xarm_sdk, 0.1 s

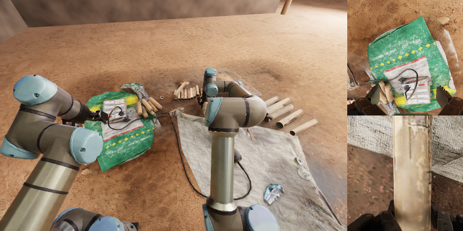R 793 -257 53, 1 0 -100, 0 100 0, 52. L 376 346 418, 46 2 -89, 0 100 3, 87. Camera -84 19 906, 69 -2 -73, -6 -100 -4
right.set_servo_cartesian([792.9, -257.2, 52.8, -180.0, 0.3, -180.0])
right.set_gripper_position(506)
left.set_servo_cartesian([375.9, 345.8, 418.1, 178.2, 27.3, 179.2])
left.set_gripper_position(848)

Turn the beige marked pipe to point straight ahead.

right.set_servo_cartesian([791.8, -256.5, 43.1, -180.0, 0.3, -179.8])
right.set_gripper_position(114)
